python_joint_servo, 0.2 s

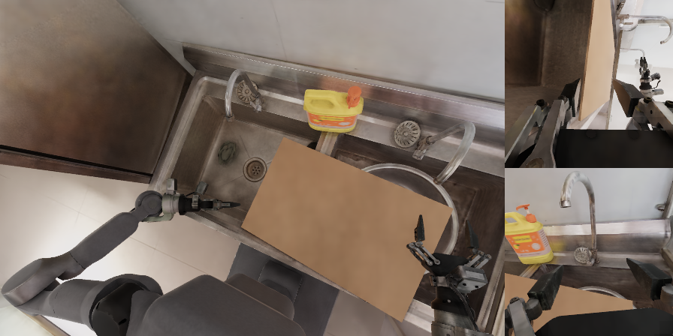R joints -99 65 73 134 39 -34 -24, 419 -334 180, 93 25 -28, 25 -97 -1, 88. L joints 130 -23 -57 -117 -112 38 29, 246 188 44, 36 -88 -32, 12 -30 95, 46. Camera 350 -87 863, 4 31 -95, 36 -89 -28
right.servo_j([-1.720, 1.131, 1.267, 2.344, 0.673, -0.592, -0.418])
right.gripper.move(0.088)
left.servo_j([2.271, -0.409, -0.989, -2.034, -1.952, 0.665, 0.506])
left.gripper.move(0.046)

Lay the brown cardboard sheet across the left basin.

left.servo_j([2.261, -0.375, -0.965, -2.064, -1.977, 0.635, 0.420])
left.gripper.move(0.045)
